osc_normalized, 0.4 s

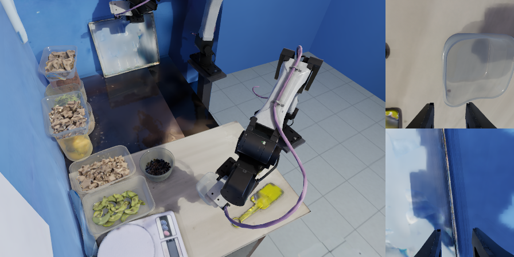R 316 -436 277, 26 -84 -48, -11 -52 85, 23. L 372 384 100, 5 -22 -97, 26 -94 23, 23. Camera 676 609 736, -40 -55 -74, -84 54 5

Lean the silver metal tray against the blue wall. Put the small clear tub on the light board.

[-0.001, 0.004, 0.004, -0.008, 0.000, -0.003, 0.47, 0.000, 0.000, -0.002, 0.000, 0.000, 0.000, 0.47]
